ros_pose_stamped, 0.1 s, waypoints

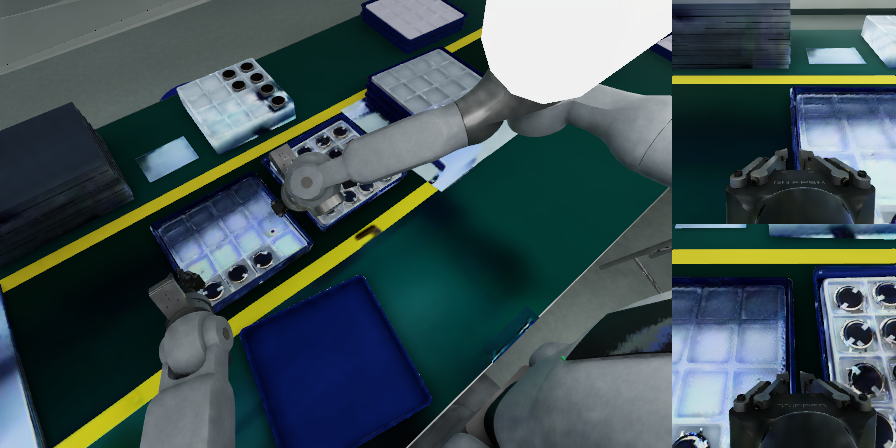R 644 46 37, 50 0 -87, 0 -100 0, 14. L 645 336 37, 82 0 -57, 0 -100 0, 15. Camera 185 235 760, 41 -31 -86, -61 -79 0
right_pose: {position: {x: 0.6442, y: 0.0461, z: 0.0370}, orientation: {x: 0.966, y: 0.002, z: 0.258, w: 0.001}}
right_gripper: {position: 0.0143}
left_pose: {position: {x: 0.6453, y: 0.3356, z: 0.0371}, orientation: {x: 0.886, y: 0.003, z: 0.464, w: 0.000}}
left_gripper: {position: 0.0145}

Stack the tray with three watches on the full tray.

right_pose: {position: {x: 0.6449, y: 0.0457, z: 0.0320}, orientation: {x: 0.966, y: 0.002, z: 0.257, w: 0.000}}
right_gripper: {position: 0.0154}
left_pose: {position: {x: 0.6441, y: 0.3344, z: 0.0287}, orientation: {x: 0.888, y: 0.001, z: 0.460, w: 0.001}}
left_gripper: {position: 0.0149}
